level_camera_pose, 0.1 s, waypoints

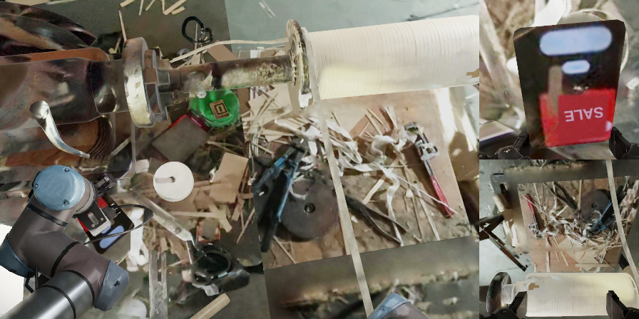R 428 711 298, -4 87 50, -100 0 -9, 88. L -343 1093 302, -13 97 20, -78 2 -63, 86. Camera 1153, 0 94 35, 100 0 0
R607678324496587550400500491088 L414773325487597520422502437086

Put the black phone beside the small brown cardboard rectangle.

L435755332488597523425506435045
